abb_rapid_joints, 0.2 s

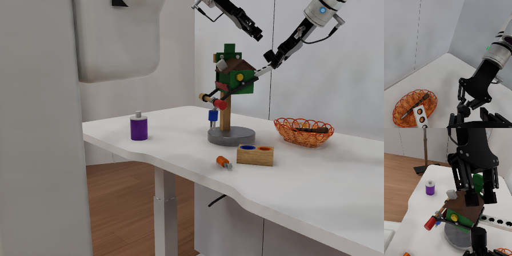R joints 50 76 -117 -49 117 80 -96, 413 -133 231, 4 67 -74, 98 12 16, 8. L joints -58 -84 118 93 97 51 -188, 399 -78 305, 25 -73 -63, -82 -51 26, 35. Camera -362 -607 282, 69 68 -24, 70 -71 0
T_ROB_R: MoveAbsJ [50.5,76.0,-116.6,-48.5,116.9,79.6,-96.4], vmax, fine, tool0;
T_ROB_R: g_MoveTo 7.8;
T_ROB_L: MoveAbsJ [-57.8,-84.2,118.2,92.5,97.4,51.2,-187.6], vmax, fine, tool0;
T_ROB_L: g_MoveTo 35.4;

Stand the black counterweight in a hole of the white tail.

T_ROB_R: MoveAbsJ [48.2,75.0,-115.6,-51.4,118.1,78.2,-93.1], vmax, fine, tool0;
T_ROB_R: g_MoveTo 0.0;
T_ROB_L: g_MoveTo 36.5;
